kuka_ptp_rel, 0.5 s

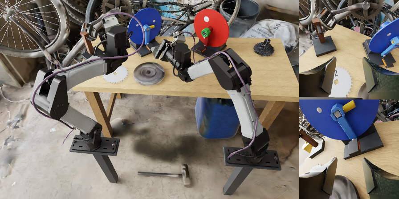R joints 41 129 79 52 6 32, 477 92 621, 81 58 5, 51 -68 -53, 55. L joints -27 72 52 10 -51 -14, 387 274 735, 91 41 -12, 42 -90 10, 57. Camera -410 -17 1332, 61 12 -78, 12 -99 -6

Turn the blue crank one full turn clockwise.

R: PTP_REL {A1 -0.17, A2 0.07, A3 0.37, A4 -0.24, A5 -0.52, A6 0.14}
R: GRIP(54.7)
L: PTP_REL {A1 0.01, A2 -0.03, A3 0.05, A4 -0.09, A5 -0.08, A6 -0.03}
L: GRIP(58.1)
